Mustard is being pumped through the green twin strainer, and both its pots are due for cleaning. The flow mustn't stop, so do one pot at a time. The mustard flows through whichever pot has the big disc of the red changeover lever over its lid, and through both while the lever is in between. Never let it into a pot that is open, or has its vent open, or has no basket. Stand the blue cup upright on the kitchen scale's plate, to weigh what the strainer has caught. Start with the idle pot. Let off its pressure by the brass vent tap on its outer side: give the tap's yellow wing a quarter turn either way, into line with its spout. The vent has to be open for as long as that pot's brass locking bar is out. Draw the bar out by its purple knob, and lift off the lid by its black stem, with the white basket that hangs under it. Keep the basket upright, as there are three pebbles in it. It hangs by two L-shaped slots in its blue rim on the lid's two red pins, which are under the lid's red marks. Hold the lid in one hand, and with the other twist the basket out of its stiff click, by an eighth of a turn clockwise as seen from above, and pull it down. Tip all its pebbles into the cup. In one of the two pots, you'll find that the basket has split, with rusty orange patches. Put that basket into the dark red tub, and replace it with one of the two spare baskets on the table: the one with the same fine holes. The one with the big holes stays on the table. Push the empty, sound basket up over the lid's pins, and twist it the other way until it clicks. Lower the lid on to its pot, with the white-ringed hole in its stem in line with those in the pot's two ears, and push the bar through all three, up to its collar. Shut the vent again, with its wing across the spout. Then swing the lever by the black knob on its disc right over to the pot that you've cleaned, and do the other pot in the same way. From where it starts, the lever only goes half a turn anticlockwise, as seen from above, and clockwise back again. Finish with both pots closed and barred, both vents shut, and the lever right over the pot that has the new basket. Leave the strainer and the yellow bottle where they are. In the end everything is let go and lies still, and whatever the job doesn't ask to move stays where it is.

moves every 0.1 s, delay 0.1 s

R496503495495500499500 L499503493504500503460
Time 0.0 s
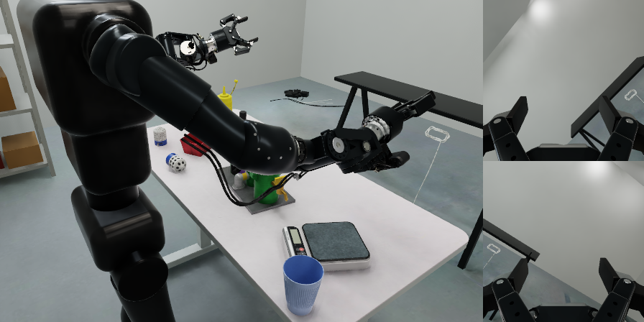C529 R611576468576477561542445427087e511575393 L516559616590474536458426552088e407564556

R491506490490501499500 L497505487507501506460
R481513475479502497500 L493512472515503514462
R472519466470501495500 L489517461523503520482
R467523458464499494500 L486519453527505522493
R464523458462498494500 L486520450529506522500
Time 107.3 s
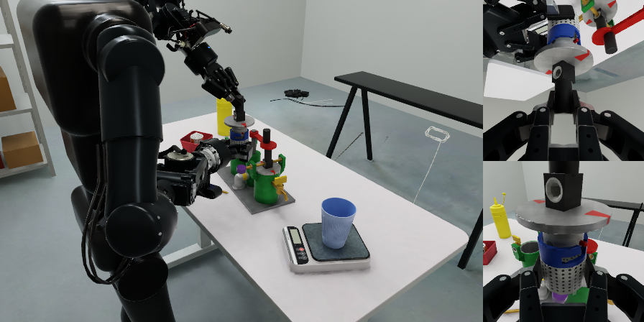C529 R504611480547517587588500453051e466590363 L504584476566570474463500407023e434498532

R500493500
R500497500
R500497500
R500497500
R500497500
R500498500
R500498501
hold
R499499500500498500490 L500500500500502500490
R499500500500496500490 L500500500500504500490
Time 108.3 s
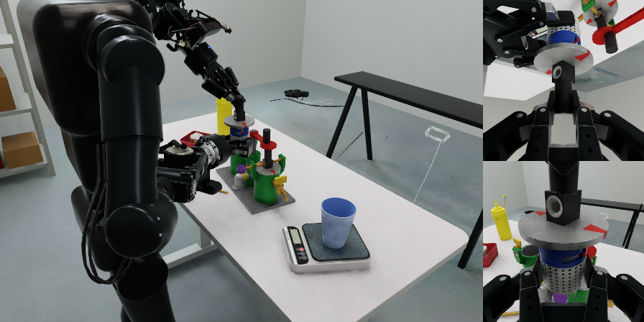C529 R504610479546518587588500453051e468589361 L504584476566570473462500407023e434498533

R500500500500493500490 L500500500500507500490
R499501500500490500490 L500500500500510500490
R500501500500489499490 L500500501499511500490
R500501500500489499490 L500500501499511500490
R500501500499489499490 L501500501499511501490
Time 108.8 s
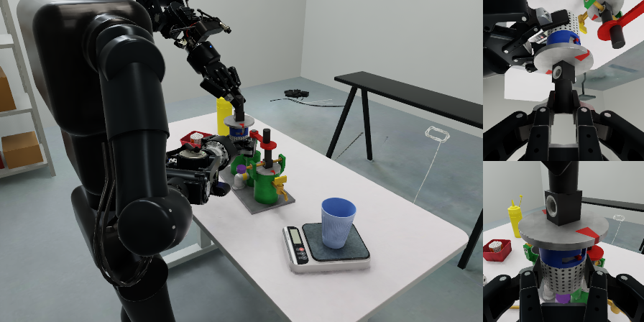C529 R503609479533518593594501466051e474586359 L504584476561570463448500414023e433498535

R500502500499489499490 L501500501500511501490
R501501500500489499490 L501500501500511500490
R501501500499489500490 L501500501500511499490
R501503500499490500490 L501500501499508500490
R501504500500492499490 L501500501499505500490
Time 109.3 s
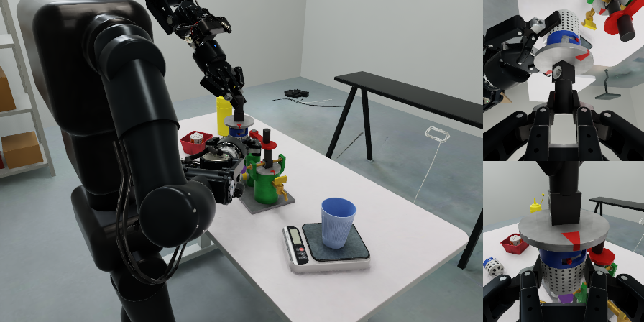C529 R502609480514518597599501485051e482582358 L504584475552570452432500426023e432500537

R502506500500496500490
R502507499 L501499501
R502506499 L501499501
R501505499
R501505498
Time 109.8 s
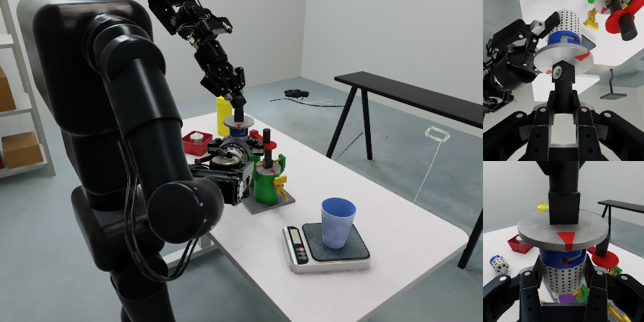C529 R502610480509516598600500491051e484581358 L504584476551570450430500429023e432500538

R501505498
R501505498
R501505499
R501504499
R501503499
R501503499
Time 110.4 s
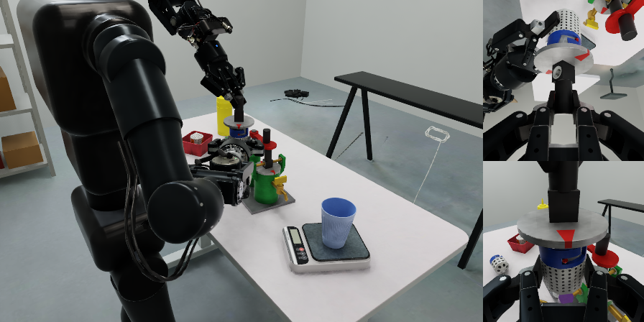C529 R502610480509517598600501491051e484581358 L504584476551570450430500429023e432501538

R501502499
R501502499499500500520
R501502499499500500520
R500500490499500499518
R498494483501500499505
R500497471501503500500 L497502509500498500490
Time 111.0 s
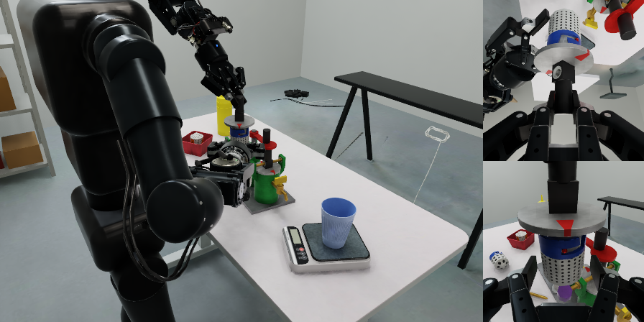C529 R503611477509518598600500490069e483579356 L504584476551570450430500429023e431501539

R503501462500506500500 L495504520500495500490
R509510458500512501500 L490511543501489501490
R513516458500516500500 L486515558500484501490
R513520460500517501500 L490517567500483501490
R514519462500516501500 L496515568500484501490
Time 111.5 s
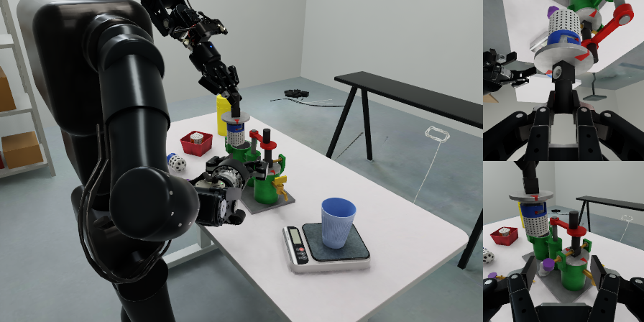C529 R508616456531517594595500469070e476571347 L500589497560570461445500417023e424502547

R510513474500512500500e489497495 L505514570500484500490
R506508484500508500500e495498498 L511513570499485500490e483517520
R501502494 L512518561499488500490e491520517
R499500498 L510523553500489500490
R499498501 L504534530500494501490
